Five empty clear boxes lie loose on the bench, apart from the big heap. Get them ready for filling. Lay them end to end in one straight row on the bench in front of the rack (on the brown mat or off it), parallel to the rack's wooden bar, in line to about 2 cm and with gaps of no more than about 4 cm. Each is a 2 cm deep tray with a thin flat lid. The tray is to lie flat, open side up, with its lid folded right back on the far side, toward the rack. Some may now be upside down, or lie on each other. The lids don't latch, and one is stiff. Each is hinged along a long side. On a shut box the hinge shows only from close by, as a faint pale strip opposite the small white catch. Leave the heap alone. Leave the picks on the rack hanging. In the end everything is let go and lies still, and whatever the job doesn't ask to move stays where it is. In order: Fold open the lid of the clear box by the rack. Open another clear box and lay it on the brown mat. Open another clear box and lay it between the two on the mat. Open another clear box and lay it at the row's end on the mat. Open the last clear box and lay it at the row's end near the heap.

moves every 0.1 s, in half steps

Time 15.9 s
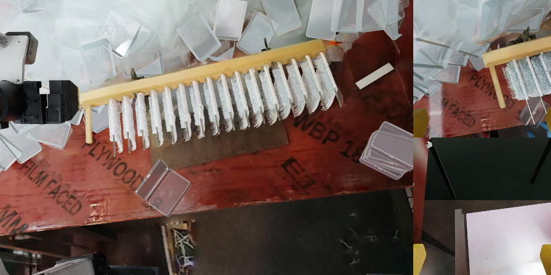C570 R645655319500555583600503498094 L413655328504588546600499494094

R468476502506498508500 L511514483498500500495
R436452506511498515500 L520528467496500502495
R394420508519492521500 L533540448496500504490
R360394510527488522500 L539538438500498504492
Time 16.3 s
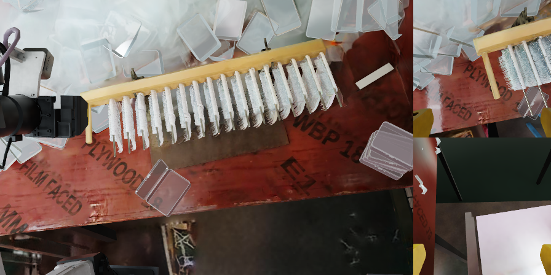C570 R639651319497554584600508498094 L416661324504591542600499492086

R346390511529482520500 L540542434502500504488
R342400509527478518500 L536548436502500504492
R340424507521472515500 L537552438502502502488
R340442507517466509500 L537554440504502500491
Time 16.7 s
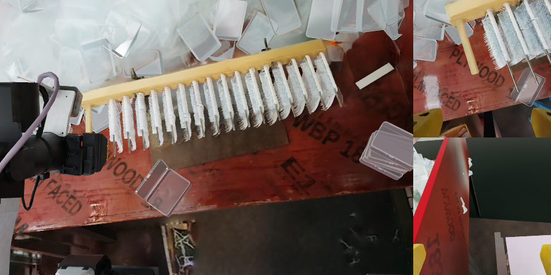C570 R611633321483541590599511513094 L425671311505591541599501486068

R336460505516460499500 L537554444506506498487
R334472503516456491500 L537556444506508498491
R332486498517450485500 L539560448508510496486
R335496493517448479500 L541564454508512494490
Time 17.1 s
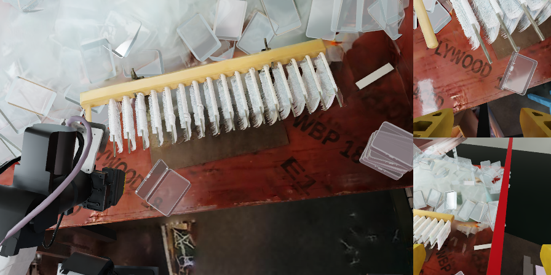C570 R582628322460533585591501542094 L432682301510590542597500477050

R343516493513448481500 L542566460510516491486
R349528494509446485500 L544568465509518489490
R356548496502448492500 L549570473511522489490
R360560498498448494500 L551570479513524489494
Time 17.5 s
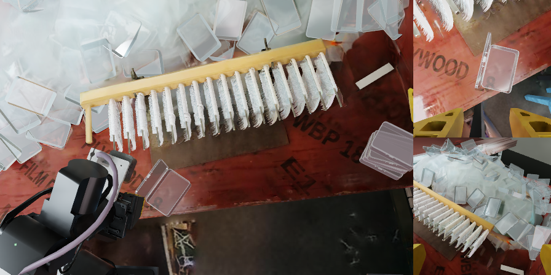C570 R553632320434532568569491572094 L441694295522586546592497462035

R360572496490452499500 L553572485515524489500
R362574496486454501500 L553572487517526489500
R366580498480460503500 L546572493522522491500
R370580499478464501500 L536572496524518493500
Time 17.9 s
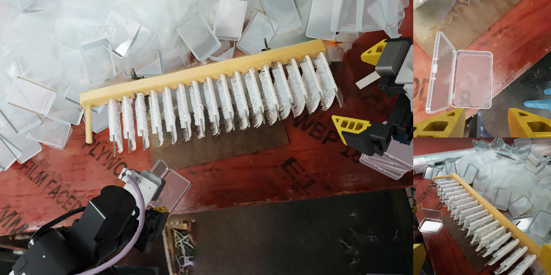C570 R528643319417534543544494590094 L451707293537578550584496445033

R384574497478470501500 L524564507522510497500
R396566496480476501500 L517558517518504499500
R426550496484486501500 L513546525512498501500
R448538495488492499500 L511544525506498504500
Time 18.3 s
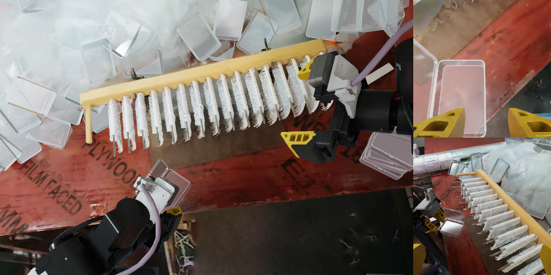C570 R511652318411537527530502595094 L456716296541572556582498442033

R474522499492498498500 L505530516
R488512501 L498518506
R496508504 L498504504
R496506502 L498500504
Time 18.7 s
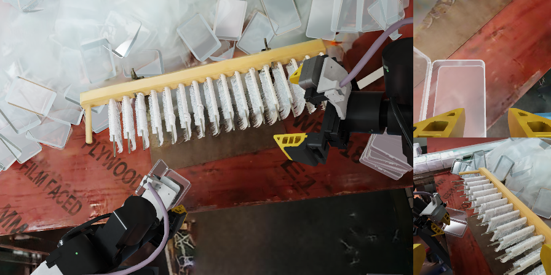C570 R510654317411538525529504596094 L456719297540573555582499442033

R496506502 L498500504
R496506502
R496506502
R496506502 L498500504
R498506502 L498500504
R500506502
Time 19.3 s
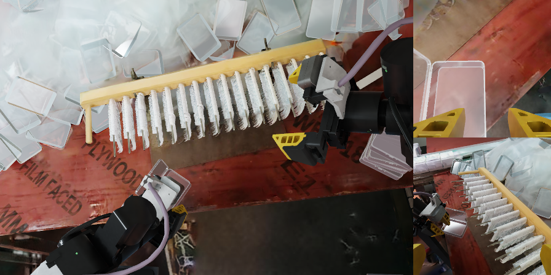C570 R509654317411538525529505596094 L457719297540573556581500442033

R500504500 L496502502
R500504500 L496502502
hold
hold
hold
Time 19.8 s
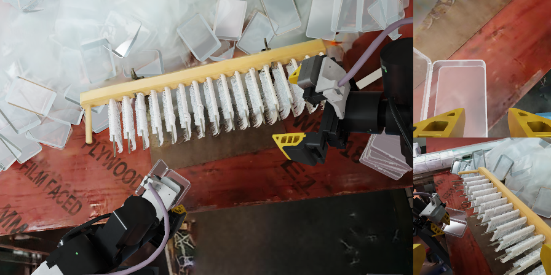C570 R509654318411538525529505595094 L456719297540573556581500441033

hold
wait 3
L506506508
L511514517
L511526519498498502500
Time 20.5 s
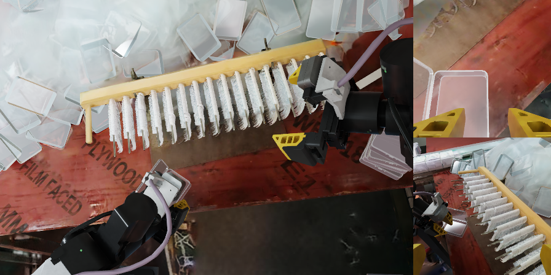C570 R509655318411538525529505595094 L458719300540571558582500443033

L509536516494498504500
L511532511494500502500
L509528510
L508524508
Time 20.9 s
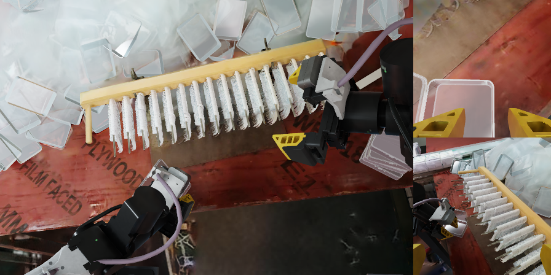C570 R509655318411538525529505595094 L459724303538571559583501445033

L510524505
L512524503496504502500
L512522501494506500500
L510514499496506500500
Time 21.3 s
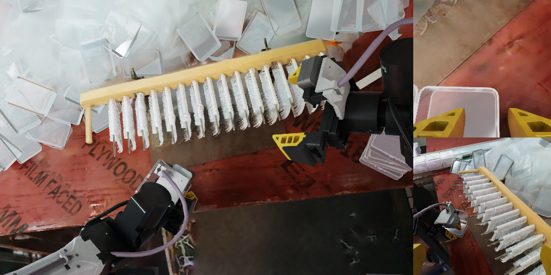C570 R509655318411538525529505595094 L460727305537572559584502445033

L508510496496506500500
L506508492494504500500
L503508490494504500500
L503508490494504498495
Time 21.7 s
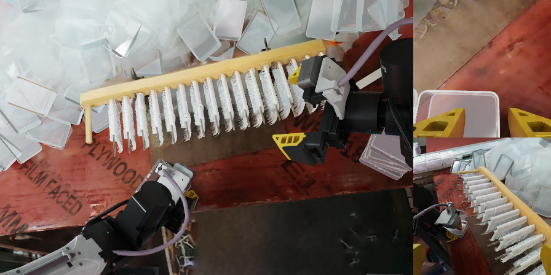C570 R509655318411538525529505595094 L460727306537572559583503445032

L503508490494504498495
L503508490494504500500
L505508488494504500500
L505508488494504500500
L505508488494504498500
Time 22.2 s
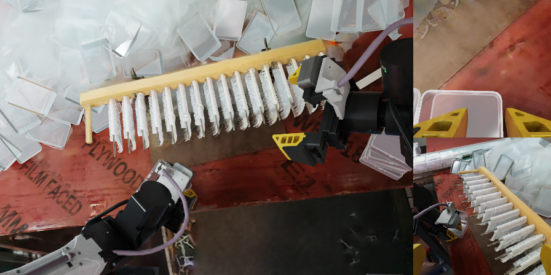C570 R509655318411538525529505595094 L460727306537572559584503445029

L505508488494504498477
L505506486494506498477
L503506486494504500486
L503506486494504500500
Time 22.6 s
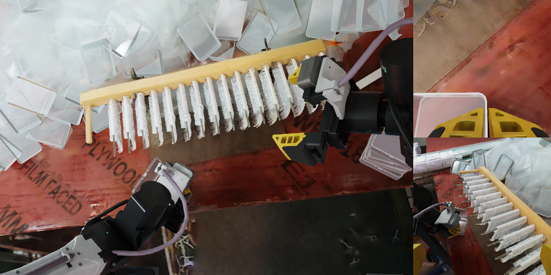C570 R509655318411538525529505595094 L460727306537572559584502445002

L503502486494504500500
L505500484494504498500
L509484473494504498499
L512470465494504498499
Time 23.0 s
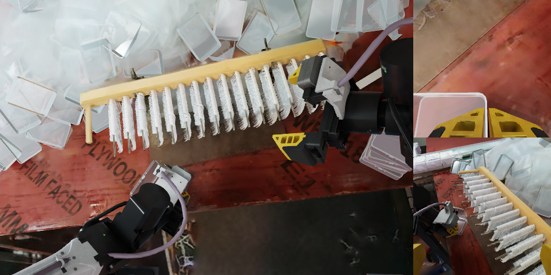C570 R509655318411538525529505595094 L459727303536574557583503444002

L524454461496508494499
L534440466499510490499
L550430465501520486499
L560428461499530484499
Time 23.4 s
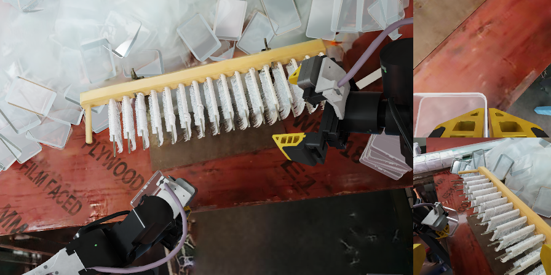C570 R509655318411538525529505595094 L462722296540576552577502437002

L567422450495546484499
L577412438491560484499
L589386439493580482499
L593368441495592482499
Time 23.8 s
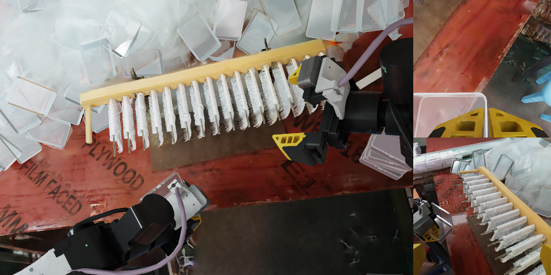C570 R509655318411538525529505595094 L471709289555575536558497419002

L592350465499602478499
L585344485501606476499
L582342505504608464499
L581340513505610450499
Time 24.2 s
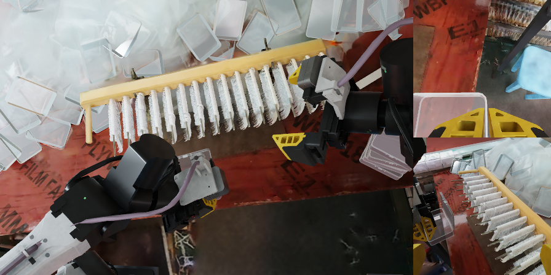C570 R509655318411538525529505595094 L481690293567574506520489403002

L573356516509600439499
L567366518510590429499
L562404500510568437499
L561432489509548447499
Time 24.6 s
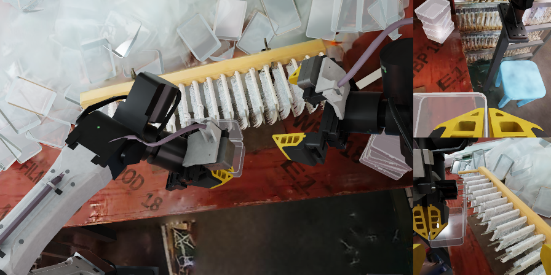C570 R509655318411538525529505595094 L490677299580557479482490402002

L547452477506530464499
L533462476499518476499
L523470477495514484499
L517476477493512488499
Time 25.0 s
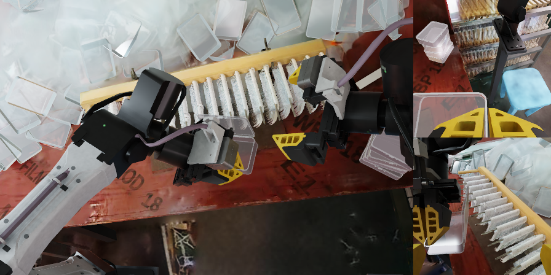C570 R509655318411538525529505595094 L493675299583550477476496403002

L515478479493510490499
L515478479493510490499
L513480479494510492499
L513480481494508492499
L513480481493508490499
L513480481494508492499
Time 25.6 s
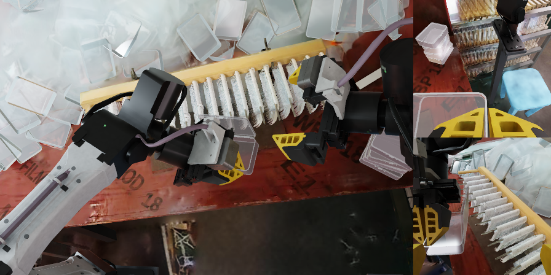C570 R509655318411538525529505595094 L493674299584550477475496403002

L513480479494510492499
L511480479494510492499
L511480479492508492499
L511480481492508492499
L511480479492508492499
L511480479492508492499
L511480481492508492499
L511480481494508492499
L511480479494508492499
L511480479492508492499
L511480481492508492499
L511480479492508492499
L511480479494508492499
L511480479494508492499
L511480481492508492499
L511480479492508492499
L511480479494508492499
R482510509500500502500 L511480479494508492499
R465518516500498504500 L511480479492508492499
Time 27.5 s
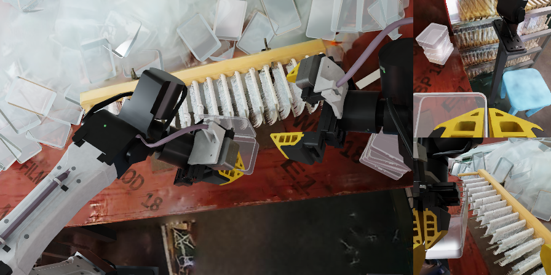C570 R507654318410536525528503596094 L494674299584550477475497403002

R445536523498498504500 L511480479492508492499
R436548530494498504500 L511480479494508492499
R441546527494500504500 L511480479494508492499
R449542525492502502500 L511480479492508492499
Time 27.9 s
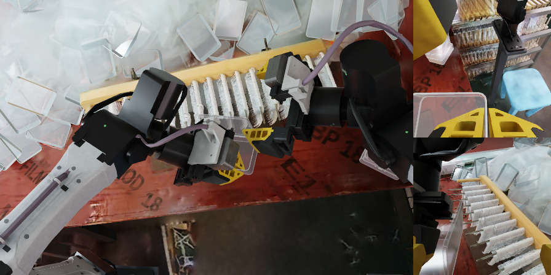C570 R497660323408532523525502597094 L494674299584550477475497403002

R473528520492502500500 L511480479492508492499
R489516517494502500500 L511480479492508492499
R504506528 L511480479494508492499
R510498541 L511480479492508492499
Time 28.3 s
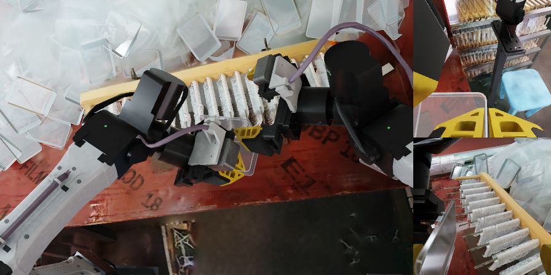C570 R494664325408533522525506597094 L494674298584549476474496403002

R517504551 L509482483494508492499
R521500557 L507484488494506494499
R523508549506498502500 L507484488494506494499
R522514543508496504500 L507484488494506494499
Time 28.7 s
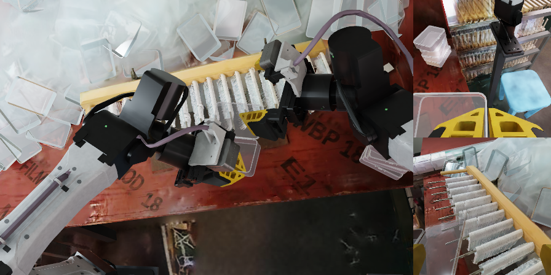C570 R497668332409535524528508596094 L494674298584548475474496404002

R520520527508496504500 L507484488496506494499
R519528515506494504500 L507486490496506494499
R514528501502494500500 L507486490496506496499
R510522499 L507486490496506496499
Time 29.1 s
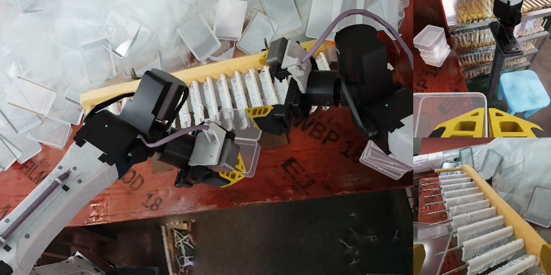C570 R499672336409532524527506596094 L494674298584549474474495404002

R508512500 L507484490496504494499
R508510502 L507482490498506494499
R508508502 L507482490498506494499
R508506502 L507482490498506494499
R512484501 L507482490498504494499
R518462501 L507482490498504494499
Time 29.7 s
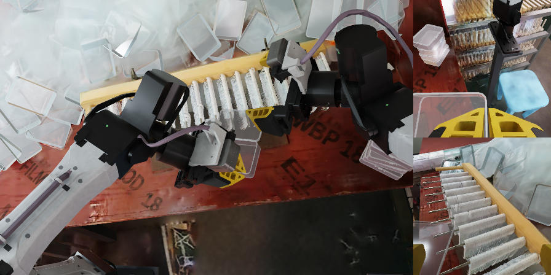C570 R499672335409534523527508596094 L494674297583549474473494404002

R550444493504502496500 L495486474508506498499
R575428486510506493500 L484490459518508499499
R604442468517518475493 L456510426534512506499
R618464455524528459493 L432530402547516511499
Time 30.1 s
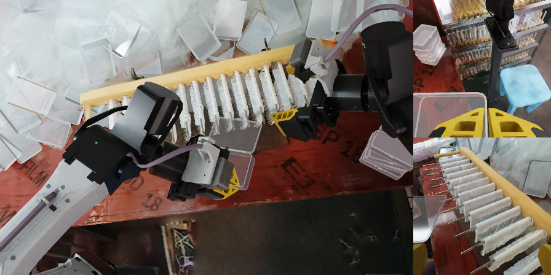C570 R512670330415546526535512593089 L490675290582552476471502404002

R626500455527534440492 L424564402543514512499
R636536462524538427495 L427590414537512508499
R643568470513538415493 L431618446510492507499
R649580474509536409500 L436626474492476502499
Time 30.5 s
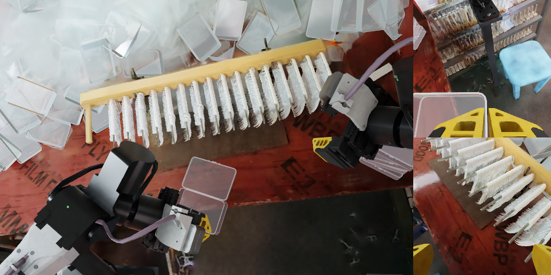C570 R531676319442571540550493586080 L477690276579559483468516406002

R651582471505532408500 L438616502478458505499
R652580465501528408500 L437604520472448508499
R635570472499520416500 L442584531476448509499
R617562477498514424500 L442574535481452513499
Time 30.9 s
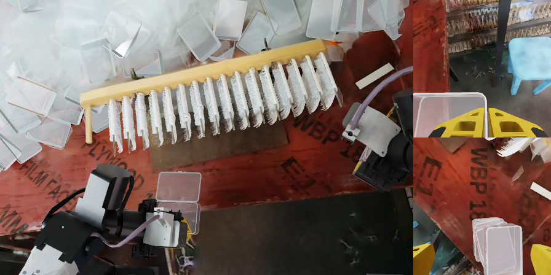C570 R552690313483590541554474580079 L466708279579562499495504400002

R580554497501508448500 L442560537487460515499
R553552509502504466500 L440554537489468517499
R529530512503500480500 L442544535493478518499
R520516505499500488500 L442538533499488518499
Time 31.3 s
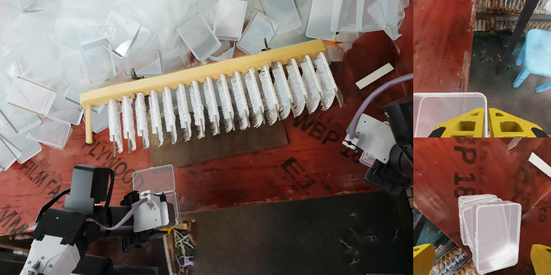C570 R558697313498591541551466579079 L456717287572569510517497401002

R514504503500498492500 L446524537507496516499
R510500503 L448512541513500513499
R510500501 L462498536515504509499
R510500501 L476492529514508505499
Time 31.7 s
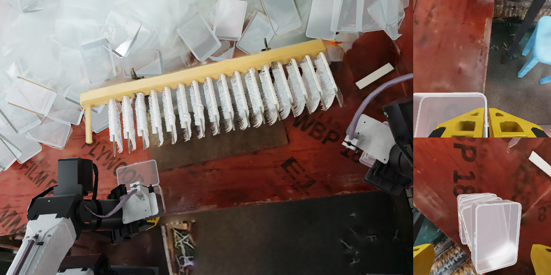C570 R559698313499591541549465580079 L448721291566574513521498402002

R510500503 L489490519512508503499
R510500501 L495488514510506501499
R510500501 L499488510508504500499
R510500501 L499486510
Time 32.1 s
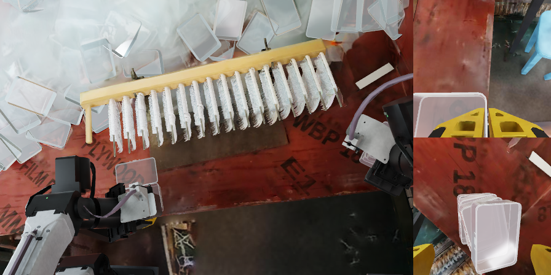C570 R559698313499591541549465580079 L447722292566574513518501402002

R510500501 L499486510
R510500501 L501486510
R508500502 L501486510
R506500502 L501486510
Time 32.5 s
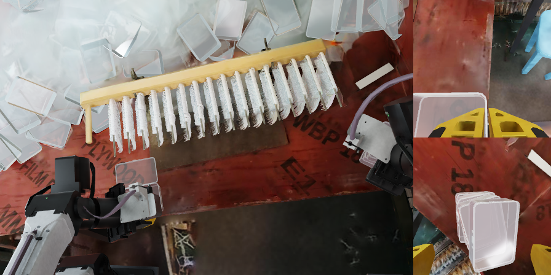C570 R559698313500591541549464580079 L447722292566574513518501402002

L501486510
L501486510
L501486510
L501488510
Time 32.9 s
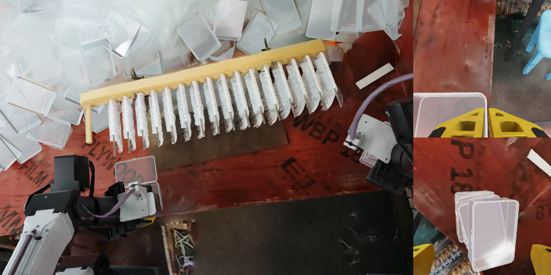C570 R560698313500591541549464580079 L447721293565574514518502402002

L500492506
L502496502
L502496502
L502496500
L502496500
L502496502
L502496502
L502496502
L502496502
L502496502
L502496502
L502496502
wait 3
